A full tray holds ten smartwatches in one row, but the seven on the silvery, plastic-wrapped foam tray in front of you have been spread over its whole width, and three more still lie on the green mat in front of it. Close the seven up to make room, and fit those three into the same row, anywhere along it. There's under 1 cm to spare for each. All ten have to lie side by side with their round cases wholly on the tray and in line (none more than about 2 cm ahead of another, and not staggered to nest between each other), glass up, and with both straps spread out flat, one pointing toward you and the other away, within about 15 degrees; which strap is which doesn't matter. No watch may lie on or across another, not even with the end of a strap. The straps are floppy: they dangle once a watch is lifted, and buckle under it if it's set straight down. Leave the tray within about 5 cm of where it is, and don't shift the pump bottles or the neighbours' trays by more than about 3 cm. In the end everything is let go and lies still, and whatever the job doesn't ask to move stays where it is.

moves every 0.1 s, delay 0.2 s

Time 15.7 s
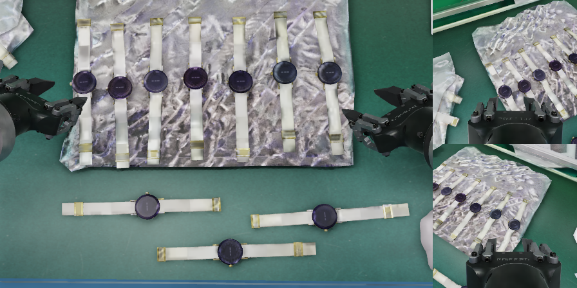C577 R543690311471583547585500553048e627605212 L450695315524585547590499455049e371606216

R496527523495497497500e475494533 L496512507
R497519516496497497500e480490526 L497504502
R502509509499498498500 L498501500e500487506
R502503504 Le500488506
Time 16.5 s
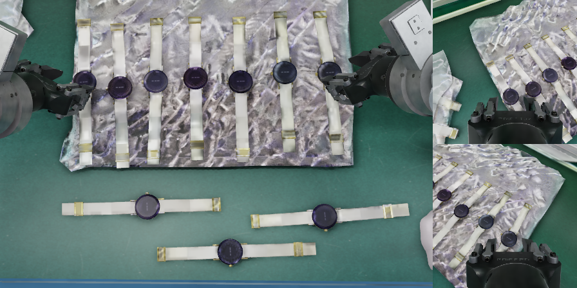C577 R539703324472588538580500560048e614602231 L450703320522588542589500454049e377602226

hold
hold
hold
hold
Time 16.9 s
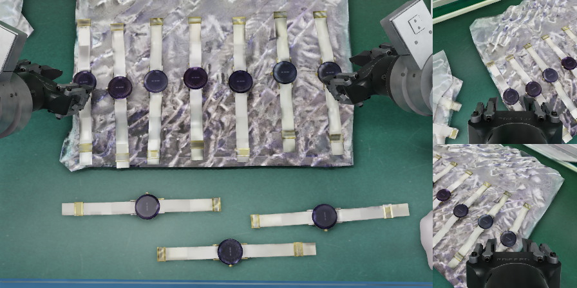C577 R539703324472588538580500560048e614602231 L450703320521588542589500454049e377602226

R498507502 L501506503
R496515503 L503513505
R496517502 L502515505
R497515501e490492512 L501514503e507492512
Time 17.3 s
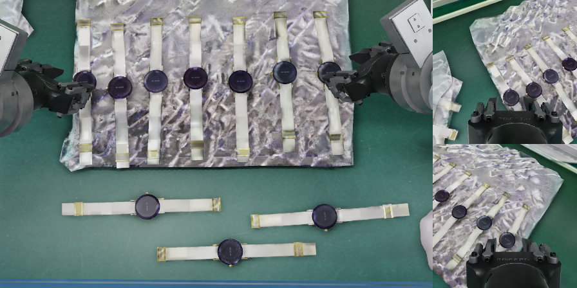C577 R539704325472588539580500559048e613602232 L450704321522588542589500454049e377602227

R499511501e492487512 L499511502e506488512
R502508501 L498508501
R502505500 L498505500
R500503500 L500502500
